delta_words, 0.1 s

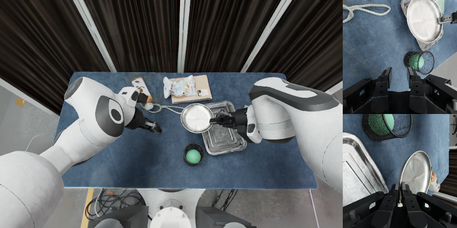R 165 714 260, -70 69 16, -66 -72 22, 3. L -74 663 210, 52 85 -6, 79 -51 -34, 28. Camera 854, -2 92 38, 100 2 0

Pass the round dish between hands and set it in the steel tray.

R right 39 down 11 near 13 cw 9 tipright 3 close 3 L right 16 down 5 near 3 tipaway 2 cw 5 tipleft 5 open 1
